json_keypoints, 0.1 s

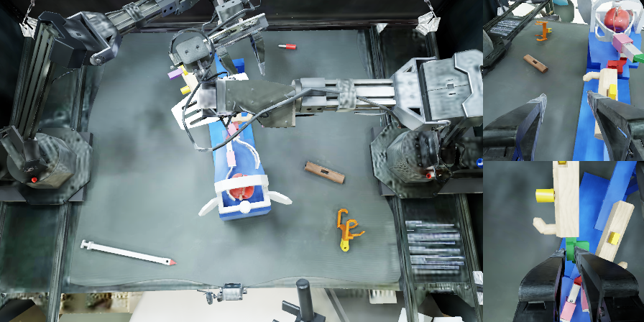R 77 44 205, 37 22 -90, 47 -88 -2, 8. L 164 -50 181, -85 -39 -36, -39 92 -8, 44. Camera -198 -18 812, 25 -1 -97, -2 -100 1
{"right": {"points": [33.0, 17.7, 313.3, 70.5, 56.6, 205.2, 83.6, 32.1, 204.5]}, "left": {"points": [265.4, -3.5, 224.1, 151.2, -20.8, 178.5, 176.0, -79.6, 183.7]}}

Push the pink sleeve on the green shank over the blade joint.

{"right": {"points": [33.2, 17.1, 308.4, 72.7, 51.3, 199.9, 82.2, 33.7, 199.6]}, "left": {"points": [265.2, -2.9, 227.4, 151.1, -20.4, 181.3, 176.1, -79.5, 187.0]}}
